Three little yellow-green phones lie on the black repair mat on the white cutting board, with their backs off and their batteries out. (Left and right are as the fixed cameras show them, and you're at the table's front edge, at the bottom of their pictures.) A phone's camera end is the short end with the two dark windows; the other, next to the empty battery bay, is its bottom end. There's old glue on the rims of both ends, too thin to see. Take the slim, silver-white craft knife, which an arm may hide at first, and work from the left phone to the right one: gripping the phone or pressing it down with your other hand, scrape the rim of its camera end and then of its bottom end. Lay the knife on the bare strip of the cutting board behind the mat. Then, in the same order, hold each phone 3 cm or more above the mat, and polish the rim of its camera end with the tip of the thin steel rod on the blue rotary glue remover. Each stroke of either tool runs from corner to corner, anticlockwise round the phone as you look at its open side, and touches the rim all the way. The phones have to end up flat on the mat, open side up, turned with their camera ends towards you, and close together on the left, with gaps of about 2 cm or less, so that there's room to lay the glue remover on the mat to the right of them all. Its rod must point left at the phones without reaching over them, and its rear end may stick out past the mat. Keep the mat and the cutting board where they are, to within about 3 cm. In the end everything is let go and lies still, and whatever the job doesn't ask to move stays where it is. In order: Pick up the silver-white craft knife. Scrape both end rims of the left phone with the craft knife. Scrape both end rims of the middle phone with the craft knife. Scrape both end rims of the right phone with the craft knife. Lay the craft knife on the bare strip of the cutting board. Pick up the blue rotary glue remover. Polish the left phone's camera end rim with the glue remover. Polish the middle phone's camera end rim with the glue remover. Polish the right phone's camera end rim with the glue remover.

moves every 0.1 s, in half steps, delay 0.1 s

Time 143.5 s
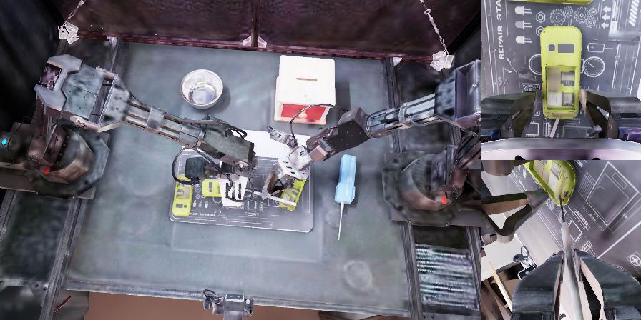C568 R516706307431560461555580525007 L496713316487599501499501400046

R498502530500510498494
R498502532500512498494
R498502532500512498494
R498502534500512498494
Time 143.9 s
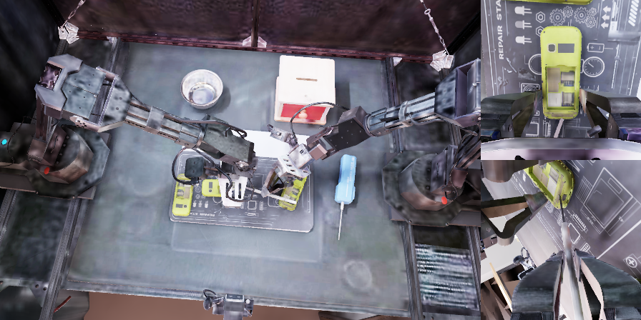C568 R516706309430560461555580524007 L496713316487599501499501400046

R496500536500512500494
R498502532500512498494
R498502532500512498494
R500502530500510498494
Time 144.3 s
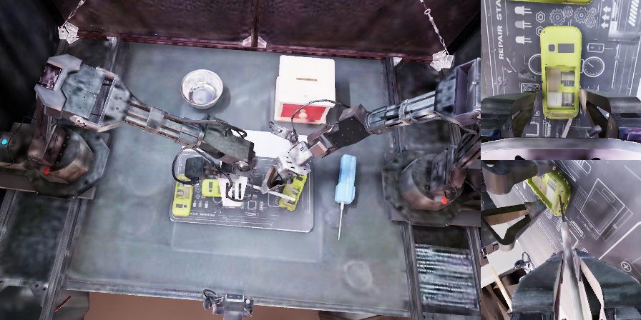C568 R516706311429560463556580523007 L496713316487599501499501400046

R500502530500510498494
R500500530500510500494
R502490524500510502494
R505482522500510504494
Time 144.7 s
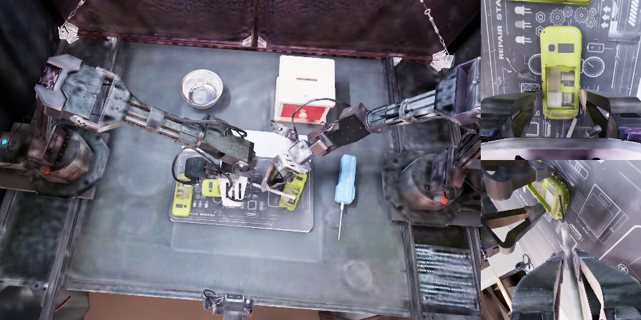C568 R516706313429560464556580522007 L496713316487599501499501400046

R513464515502508506494
R512444505503504512494
R517434483503498516494 L500494496
R524438464503492518494 L500490498
